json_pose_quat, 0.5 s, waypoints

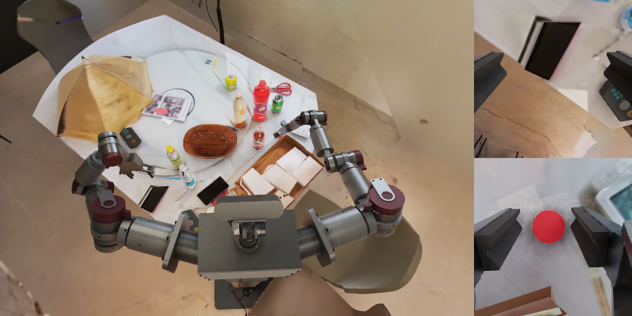R 636 -238 23, 34 17 -92, 44 -90 0, 45. L 320 453 218, 2 -3 -100, -1 -100 3, 82. Camera -197 25 1373, 46 -1 -89, -4 -100 -2
{"right": {"position": [0.636, -0.238, 0.023], "rotation": [0.043, -0.956, -0.221, -0.190], "gripper": 0.045}, "left": {"position": [0.320, 0.453, 0.218], "rotation": [0.014, 1.000, -0.004, 0.008], "gripper": 0.082}}

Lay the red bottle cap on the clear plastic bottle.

{"right": {"position": [0.636, -0.237, 0.022], "rotation": [0.042, -0.955, -0.222, -0.193], "gripper": 0.000}}
